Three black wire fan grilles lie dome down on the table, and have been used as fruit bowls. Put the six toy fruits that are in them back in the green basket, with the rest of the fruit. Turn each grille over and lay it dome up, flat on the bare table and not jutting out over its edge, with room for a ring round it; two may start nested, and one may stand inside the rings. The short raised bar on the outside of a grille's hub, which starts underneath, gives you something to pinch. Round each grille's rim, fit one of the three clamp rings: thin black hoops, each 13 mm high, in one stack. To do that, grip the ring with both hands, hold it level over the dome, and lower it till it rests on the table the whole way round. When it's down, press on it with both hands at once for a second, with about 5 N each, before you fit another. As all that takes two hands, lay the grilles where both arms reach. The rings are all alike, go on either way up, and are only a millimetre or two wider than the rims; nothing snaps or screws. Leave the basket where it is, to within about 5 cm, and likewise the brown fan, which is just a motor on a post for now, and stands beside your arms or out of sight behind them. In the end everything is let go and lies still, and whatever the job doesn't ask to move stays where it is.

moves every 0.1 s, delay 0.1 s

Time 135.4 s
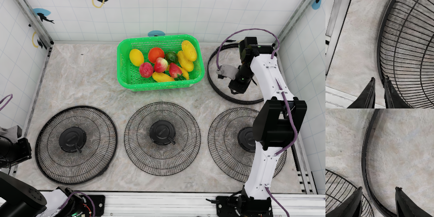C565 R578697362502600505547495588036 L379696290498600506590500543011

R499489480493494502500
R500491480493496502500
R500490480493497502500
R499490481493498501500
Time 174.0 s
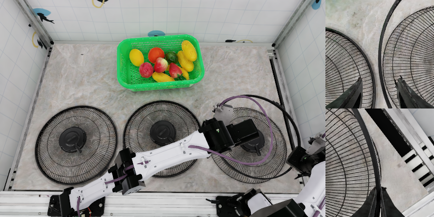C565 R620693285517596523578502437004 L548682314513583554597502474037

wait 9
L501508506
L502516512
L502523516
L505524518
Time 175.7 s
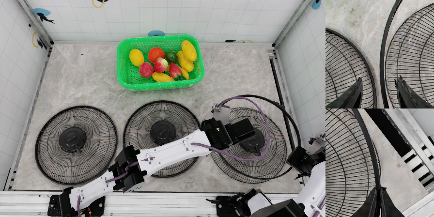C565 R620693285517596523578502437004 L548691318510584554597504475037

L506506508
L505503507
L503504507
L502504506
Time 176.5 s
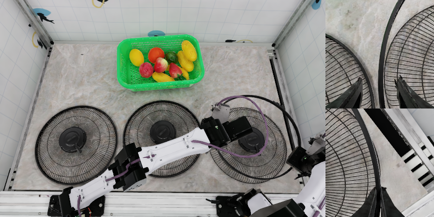C565 R620693285517596523577502437004 L549693320513583554597502474037

hold
hold
hold
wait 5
L500499499500500500462
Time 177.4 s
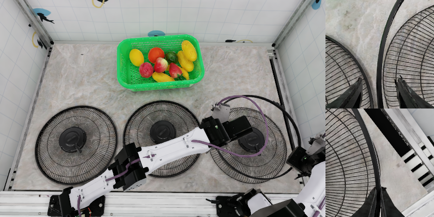C565 R620693285517596523577502437004 L550693320513583554596502474037

L500499499500500500462
L500499499500500500484
R502500502 L499500498500502502495
R502500503 L499499498500502502495
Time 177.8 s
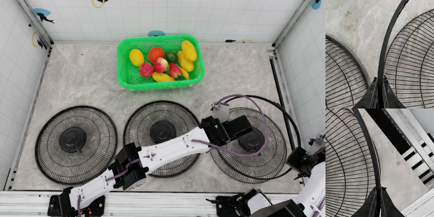C565 R619693284516596522577502436004 L550693321513583554597500476005

R502500503 L499499499500502502495
R502500503
R502500502
R502500502
R502500502
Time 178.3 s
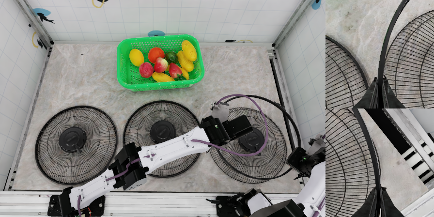C565 R619693284516596522576502435004 L550693321513583554597500476005

R502508500 L499508497
R502516498 L499516495
R502523497 L498525493
R503523497500498498497 L498526492
R503521499501497498497 L497521492
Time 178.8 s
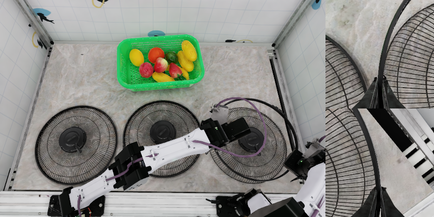C565 R619700282516597521575502434004 L550701320512584553597501475005

R504520501501496498497 L497517492
R504521503502496498497 L496517493
R503521505502496498497 L496517494
R503517505502496498497 L496513495
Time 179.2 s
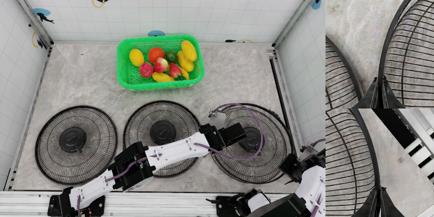C565 R619707281516597520575502434004 L550709319513584553597501475005

R505513506502496498497 L497510496
R506511507502496498497 L498508496
R506511507502496497497 L498509496
R506507506502496497497 L498507496
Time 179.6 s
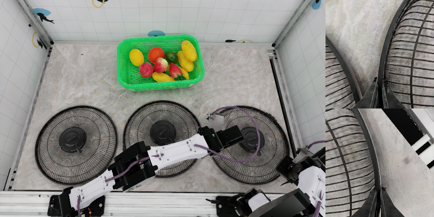C565 R618712281515597521575503434004 L549712319512584554597502475005

R506504505501496497497 L498505495
R505504503501497497497 L497505494
R504503503500497497497 L497505493
R504503502500497497497 L497505493
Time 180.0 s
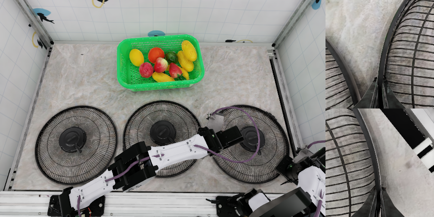C565 R619712282515596522575503434004 L549712320513583555597502476005

R504503502500497498497 L496505493
R504503501500497498497 L496505493
R503503501499497498497 L497504493
R503503501499497498497 L497504494498501502496
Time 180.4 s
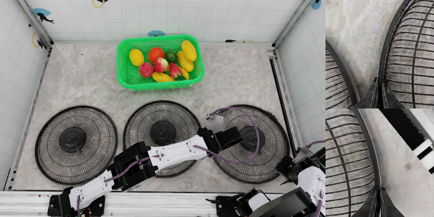C565 R619712282516596523575503434004 L550713320514582556597500476005

R503503501499497498497 L497504494498501502496
R503503501499497498497 L497504495498501502496
R503503501499497498497 L497503495
R503502501500497498497 L497503496498501502496
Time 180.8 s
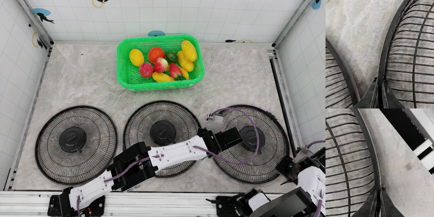C565 R619712282516596523576503435004 L549713320514582556597500476005

R503502501500498498497 L497503496498501502496
R503502501500497498497 L497503496498501502496
R503502501500497498497 L497503496498501502496
R503502501500497498497 L497502496498501502496
R503502501500497498497 L497503496498501502496
R503502501500497498497 L497502497
R503502501499497498497 L497503497
R503502501500497498497 L497502497
R503502501500497498497 L497502497
R502500501500497498514 L498500498498501502514
R501499501500497498507 L499498499498501502506
L499498499
R497500500 L505498503500497497500
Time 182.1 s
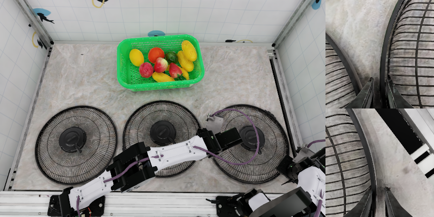C565 R620712283517596524578501438011 L548713318512584554596505471011

R498498499 L505496506501495496500
R498495498499503501500 L505493507501494495500
R498495498499503501500 L505493508501494494500
R498495498499504502500 L506494510502493493500
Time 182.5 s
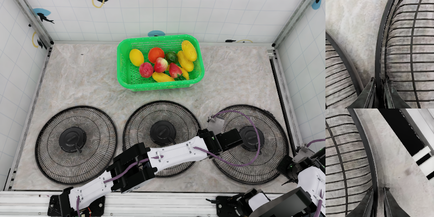C565 R620712283517596524579501439010 L548713317511585552595507469011

R498495498499504502500 L506494510502493493500
R498495498499504502500 L506494510502493493500
R498495498499504502500 L506494510502493493500
R498495498499504502500 L506494510502493493500
R498495498499504501500 L506494510502493493500
R498496498499503501500 L506493510503493493500
R499497498 L506493511504493494500
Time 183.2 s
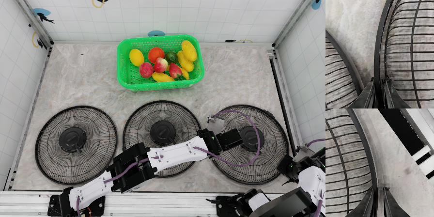C565 R620711283517596523578502438010 L548713316511586551595506469011

R499498498 L507493512504494494500
R499499498 L507493512504495494500
L507496511505496495500
R498501499 L505498509504498497500
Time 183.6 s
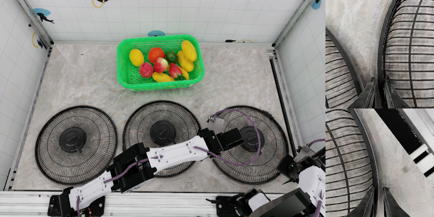C565 R620711282517596523577501436010 L548712316512586550596503472011

R498501500 L505498509504498497500
L505498508504499498500
L505498507504499498500
L504498505503500498500
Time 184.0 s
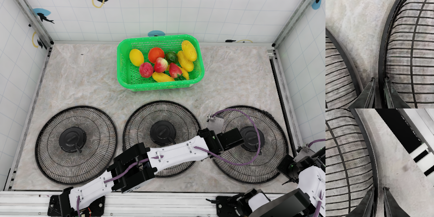C565 R620711282517596522577501436010 L548712317511584552596504474010

L504498504
L502498502
hold
hold
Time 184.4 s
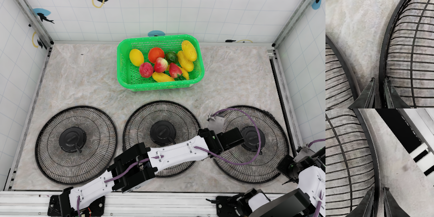C565 R620711282517596522577501436010 L549712318512583554597502474010

hold
hold
hold
R499501500501500500490 L500500499499500500489
R499501500501500500490 L499500499499500500489
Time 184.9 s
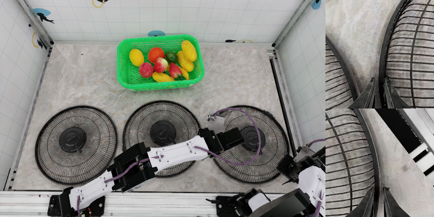C565 R620711282517596522577501436004 L550711318513583554597502474004

L498501498
L498501497
L498501497
L498501497
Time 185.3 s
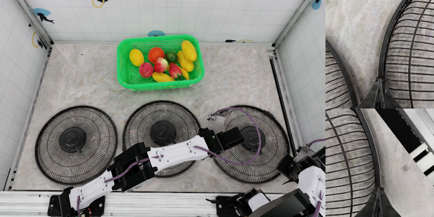C565 R620711282517596522577501436000 L550711319513583555597501474001

L498501497
R498504499 L498505497
R497507498 L498509497
R495508496 L498513498
R492511494 L498517498
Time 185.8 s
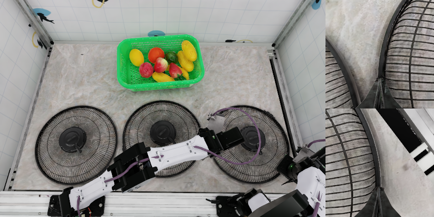C565 R619711282519595523577500436000 L550711319513583555597501474001

R492511494 L499516498
R492511494498500504500 L499516498
R492511494497500505500 L499516498
R492511494497500505500 L498516498
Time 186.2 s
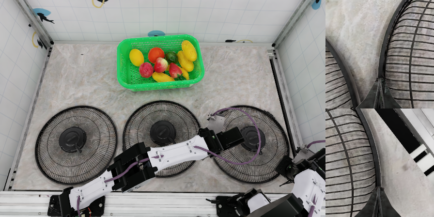C565 R619711282521595525577500437000 L550711319513583555597501474001

R492511494497500505500 L498516497
R492511494497500505500 L499516497
R492511494497500505500 L498516497
R491511494497500505500 L498516497
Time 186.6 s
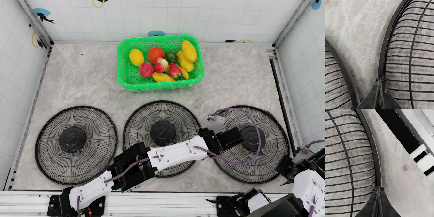C565 R619711282521594525577500437000 L550711319514582555597501475001

R492511494497500505500 L498516497
R492511494497500505500 L498516497
R492511494497500505500 L498516497
R492510495497500504500 L498516497
R492510495498500504500 L498516497
R492510495498500504500 L498516497
R492510494497500504500 L498516497
R492511494497500505500 L498517498
R492511494497500505500 L499518498
R492510495497500504500 L500519499
R492509495498500504500 L500519500
R492509495498500504500 L500519500
R492510494497500504500 L500519500
R492510495497500504500 L500519500
R492511495497500505500 L500519500
R492511494497500505500 L500519500
R492510494498500504500 L500519500
R492509495498500504500 L500519500
R492510495498500504500 L500519500
R492511494497500505500 L500519500
R492510495497500504500 L500519500
R492510495497500504500 L500519500
R492510495498500504500 L500519499
R492510494497500504500 L500519499
R492510494497500504500 L500519500
R492511494497500505500 L500520500
R492511494497500505500 L500520500
R492510494497500504500 L500520500
R492509495498500504500 L500519500
R492510495498500504500 L500520500
R492511494497500505500 L500520500
R492510494497500504500 L500520500
R492510495497500504500 L500519500
R492510495498500504500 L500520499498501502500
R492510494497500505500 L500520500498501502500
R492510494497500504500 L500520500498501502500
R495506498497500504500 L500510500498501502500
R499501501497500504500 L500501499498501502500
R500501500498500504514 L500501499498501502514
R500501500498500504512 L499501499498501502512
